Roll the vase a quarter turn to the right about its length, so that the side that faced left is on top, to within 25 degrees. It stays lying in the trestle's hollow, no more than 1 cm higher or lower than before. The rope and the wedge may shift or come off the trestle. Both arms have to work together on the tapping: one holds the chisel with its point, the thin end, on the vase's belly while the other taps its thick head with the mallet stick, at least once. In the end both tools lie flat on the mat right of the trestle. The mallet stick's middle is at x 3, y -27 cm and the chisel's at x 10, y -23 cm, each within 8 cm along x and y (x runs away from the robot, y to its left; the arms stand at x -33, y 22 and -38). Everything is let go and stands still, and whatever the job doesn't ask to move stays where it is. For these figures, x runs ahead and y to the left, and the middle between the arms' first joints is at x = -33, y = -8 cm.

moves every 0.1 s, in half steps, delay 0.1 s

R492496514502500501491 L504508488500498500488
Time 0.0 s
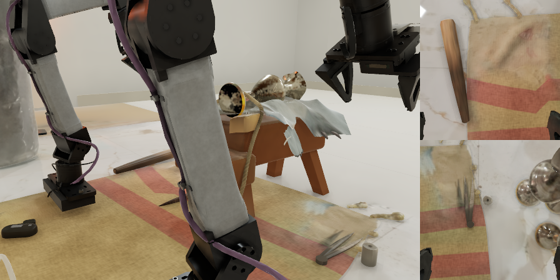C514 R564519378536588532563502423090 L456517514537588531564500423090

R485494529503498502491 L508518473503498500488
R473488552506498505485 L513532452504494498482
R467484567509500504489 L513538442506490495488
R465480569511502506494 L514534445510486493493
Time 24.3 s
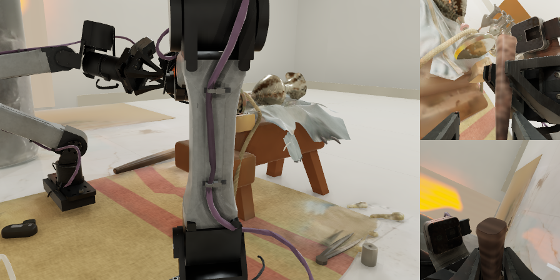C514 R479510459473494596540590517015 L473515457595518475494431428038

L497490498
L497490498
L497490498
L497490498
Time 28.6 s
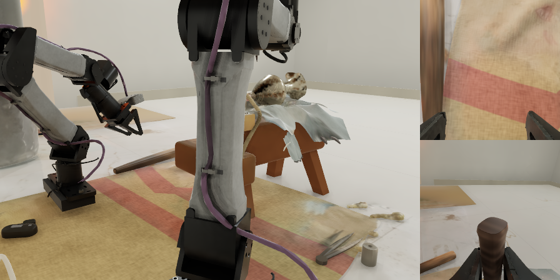C514 R528488471480495598597486519015 L442562509553577535570483431058

R517512508500500487490 L455548516504494518500
R518512509498502489490 L452552517501492518500
R521516508499502492490 L460548513500492517500
R521516508498502493490 L467544507499494514500
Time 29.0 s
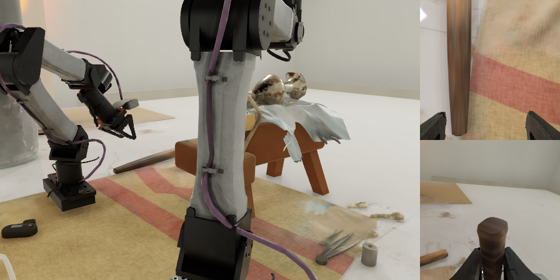C514 R529488472479495598596479519015 L436566513546579541574492433058

R520516507496502495490 L472538504499496512500
R517516508 L476536502497496510500
R512514507 L477534500496496509500
R512516507 L478536499494496508500
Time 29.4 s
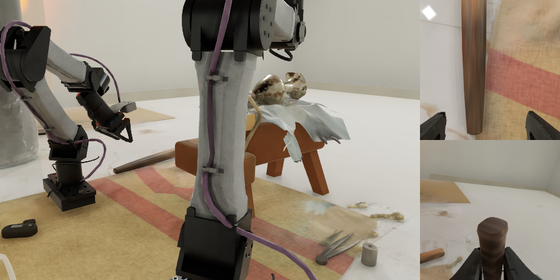C514 R530487472480495598595477519015 L433568515542580544575496434058

R512518507 L477538498494494508500
R512518507 L478538496494494508500
R512516504 L483534492492496507500
R510512503 L488530489492496507500
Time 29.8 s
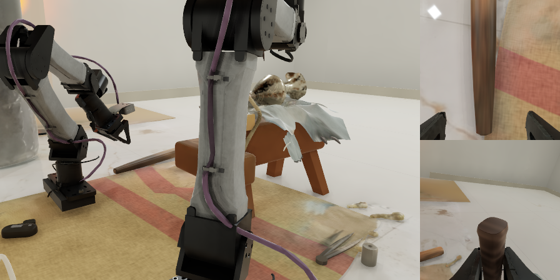C514 R531489473480496598595477519015 L430570517539580546577499436058

R504504501 L492528487491498506500
L492528487492498504500
L494528485490498503500
L494528485490498503500
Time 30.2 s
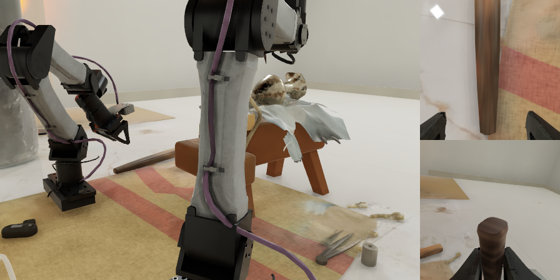C514 R532490473480497598596477519015 L430570517538580546577500436058

L495524486490498503500
L496514492493498502500
L498506496
L499504494
